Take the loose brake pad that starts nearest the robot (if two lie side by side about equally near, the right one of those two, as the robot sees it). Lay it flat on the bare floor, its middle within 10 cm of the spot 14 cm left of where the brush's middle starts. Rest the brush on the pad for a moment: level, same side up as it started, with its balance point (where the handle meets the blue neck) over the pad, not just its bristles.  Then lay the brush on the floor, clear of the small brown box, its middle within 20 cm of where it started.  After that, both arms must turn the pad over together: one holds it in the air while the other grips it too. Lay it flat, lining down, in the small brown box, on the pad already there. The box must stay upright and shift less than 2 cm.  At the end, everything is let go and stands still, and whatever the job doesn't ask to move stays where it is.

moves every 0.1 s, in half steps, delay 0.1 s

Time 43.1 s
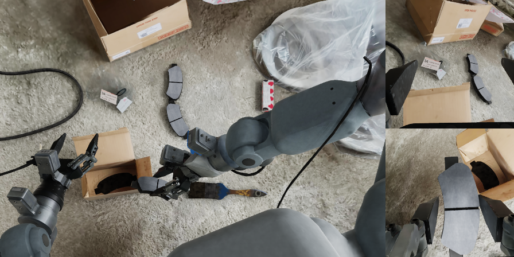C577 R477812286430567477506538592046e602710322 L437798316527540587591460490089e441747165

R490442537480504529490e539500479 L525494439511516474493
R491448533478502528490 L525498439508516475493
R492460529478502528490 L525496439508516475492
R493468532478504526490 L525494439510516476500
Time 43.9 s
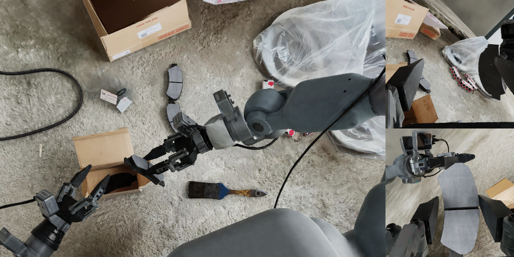C577 R474793295410523463486564575046e607715317 L450793293558509581565434461076e438742160

R494476525478502528490e482552477 L535494465510516476500
R493476527478504526490 L537492485510516476500
R495490520489504515490 L524494498506508483500
R495494513492502510490 L516498508503504491500
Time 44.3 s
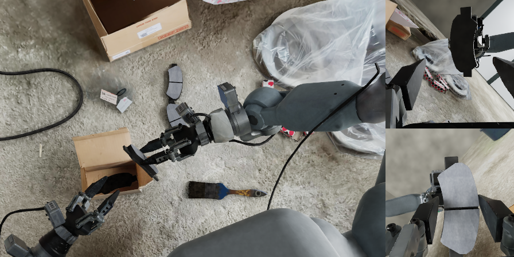C577 R472787299407500462474571565046e604723314 L457791287567493574548428449073e438744164

R495488509492500512490 L521496513503506491500e480504523
R496488507492502512490 L522494516503506491500e475504525
R497492508492502510490 L518498510502506494500
R498494506494500506490 L515498507502504494500
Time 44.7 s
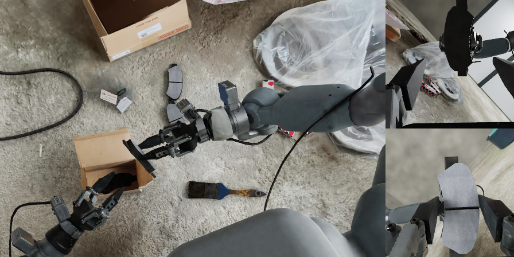C577 R472785301407491463469572562046e601727312 L461790289569487571542427446073e435745168

R496496505496500505490 L509498510504504495500
R498494506496500505490 L509498510502504494500e483502518
R497494503496500507490 L511498512e480498516
R497494503496502507490 L512500508501502498500
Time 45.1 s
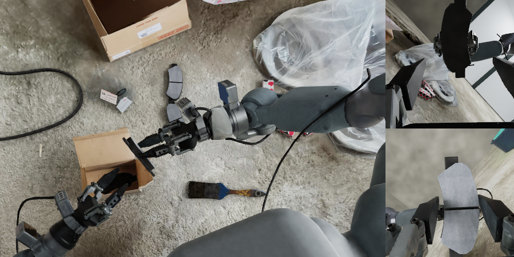C577 R472784302408487463466573559046e600729312 L463789291570483569538426444073e434747171

L507498504
hold
hold
hold
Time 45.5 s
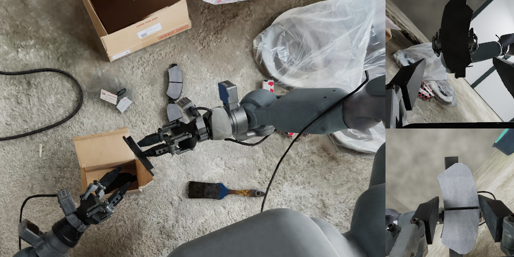C577 R471783302408484464465573559046e599730311 L464789291571483569537426444073e433747172

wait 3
L508498507
L516496516
L524492523
L526492524e491502514
L521492520e487500513
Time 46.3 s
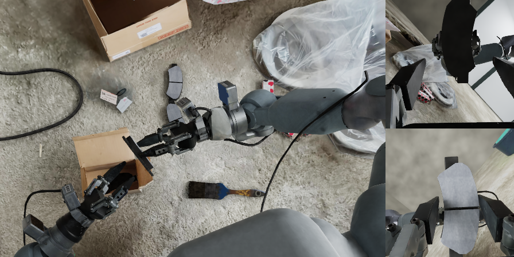C577 R471783302408484464465573559046e599730311 L467788295570482569537426444073e434748173

L516494514
L514496513
L513496511
L514496509
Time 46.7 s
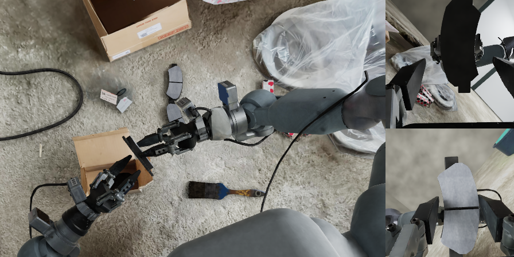C577 R471783302408484464465573559046e599730311 L470787298570482569537426443073e433748174

L511498510e490500509
L513498511e488500511
L510496508
L507496504502502501460
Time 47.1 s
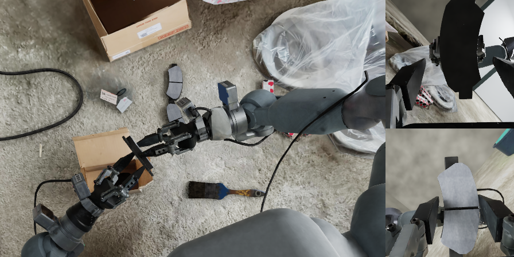C577 R471783302408484464465573559046e599730311 L472787300571482569537426444073e432748175

L501498503502502501460
L500502500500500500460
L501502498500500500460
L501502498500500500460
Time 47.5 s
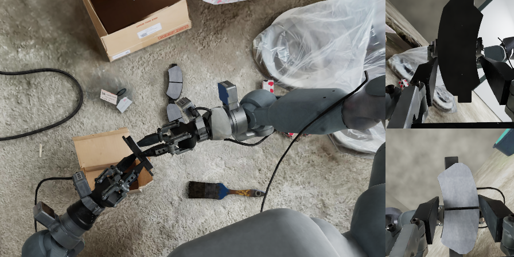C577 R471783302408484465465573559046e599730311 L472786300571482568536427443047e432748176

L500502500500500500460
hold
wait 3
R500500500500500500523
R500500500500500500523
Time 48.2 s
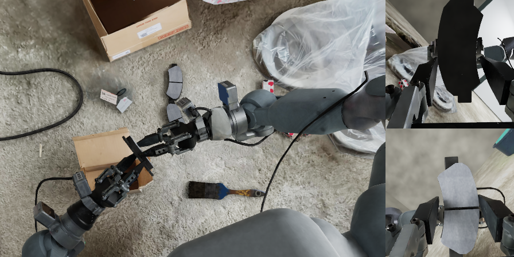C577 R471783302408484465465573559046e599730311 L472786300571482568536427442047e432748176

R500500500501500498520
R502504501501500498507 L502494501
R503506499 L502494501
R504508499 L502496501
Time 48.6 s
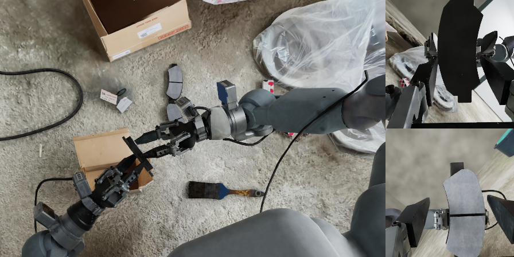C577 R471782302408483464464573559067e599730311 L472787300571482568536426443047e432748176

R504508499
R517510506
R530514510
R552520522 L498502499501502504490
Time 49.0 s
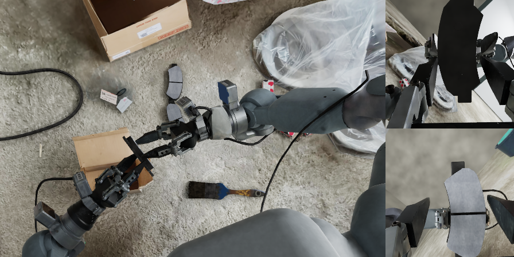C577 R472782302408483464464573558067e600730311 L473787300571482568536426443047e432748176

R565522526 L498504499500504506490
R556522523 L496504499500504506490
R556520523 L496508501502508513490
R564518524 L494516498502512520490e460484518
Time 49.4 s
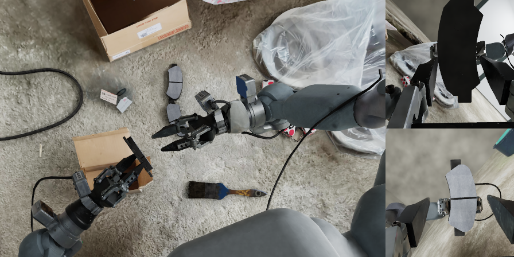C577 R483784306408483464464573558067e604728310 L473788300574485566538428442047e430747177

R555522525e525504481 L489510501502510518490e463484517
R540518518e519508481 L489518501503512522490
R535512516 L490524499503516528490
R526512511 L483524501504518533490
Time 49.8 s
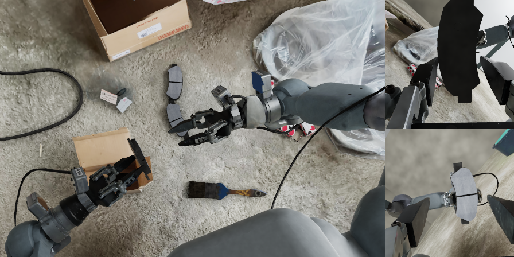C577 R492786310408483464464573558067e607728308 L472792299581496559542435437047e423745180

R511512506 L483524501505518534490
R504506501 L487522502506518532490
R504506499 L487522502504518533490e457474528
R503506499 L487522502504518533490e457472528
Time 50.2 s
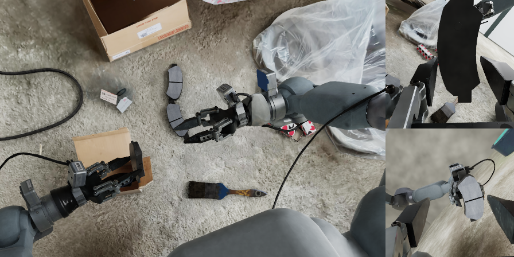C577 R494786311408484464464573559067e608728307 L469797299587514548547447429047e416741185

R503506499 L487522500505520534490
R503506499 L487524500504520531490
R503506499 L485522501504518531490
R503506499 L485522501505518534490
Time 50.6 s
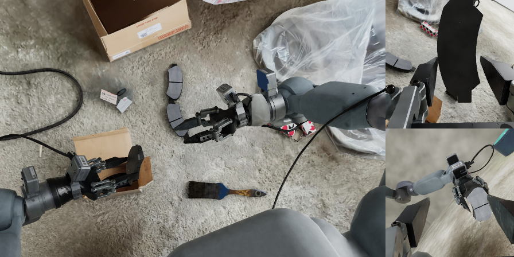C577 R494786311408483464464573559067e608728307 L467802298587534536548460422047e409737190

R502506501 L487522502505518534490
R504504501 L487520502504520531490
R502504501 L487520502504520531490
Re505506491 L486520504504518533490
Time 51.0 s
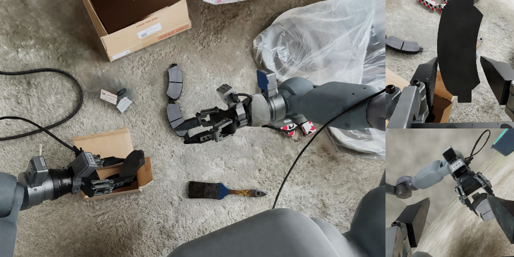C577 R494787311408484464464573559067e608728307 L464808298581553525544473414047e405734194

Re505506491 L486520504505518534490
L487520502506520532490
R501502503 L487522502504518531490
R503502503 L487522502504518531490
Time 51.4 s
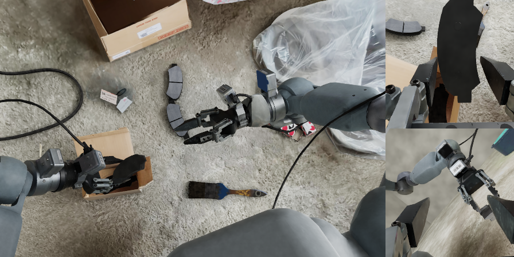C577 R494787311408484464464573558067e608729306 L462813297569570516536485408047e403732199

L487520502506518532490
L489520502504518531490
L490516503504516527490
L494510504504512518490
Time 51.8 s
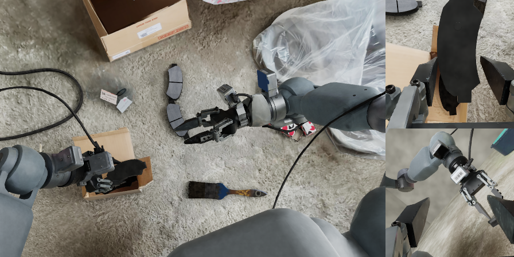C577 R494787311408484464465573559067e608729306 L459818297554584510527494404047e401731203

L495510503503510516490
L493512502502510518490
L492510504503510516490
L497506503503506510490
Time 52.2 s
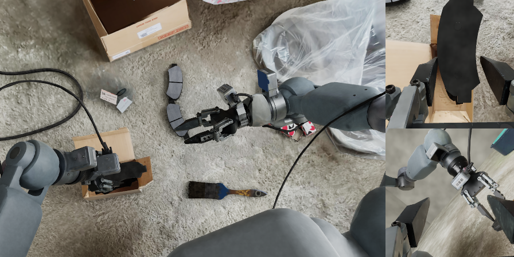C577 R494787311408484464465573559067e608729306 L458821296544590507519498402047e401731206

L495506503501504509490
L494506504502504511490
L496502505502504507490
L499500504
